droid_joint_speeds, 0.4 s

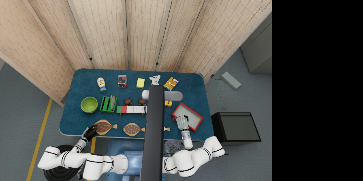R joints 21 -81 -10 -95 -67 86 -74, 333 -400 79, 25 -39 -89, 92 39 9, 29, tips -31 79 135, -35 123 134, -30 80 72, -46 84 67, -64 89 60. L joints -10 -70 13 -84 99 66 -120, 257 330 138, 64 -58 50, 67 11 -73, 23, tips 34 81 133, 39 120 131, 32 81 71, 49 85 65, 65 90 57. Camera 4 31 1297, 45 -1 -89, 2 -100 2

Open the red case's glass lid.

[-0.01, -0.02, 0.00, 0.03, -0.02, 0.01, 0.01, 1.00, 0.001, 0.010, -0.004, 0.001, -0.012, -0.004, 0.000, 0.000, 0.000, 0.000, 0.000, 0.000, 0.000, 0.000, 0.000, 0.00, 0.00, 0.00, 0.00, 0.00, 0.00, 0.00, 0.71, 0.000, 0.000, 0.000, 0.000, 0.000, 0.000, 0.000, 0.000, 0.000, 0.000, 0.000, 0.000, 0.000, 0.000, 0.000]
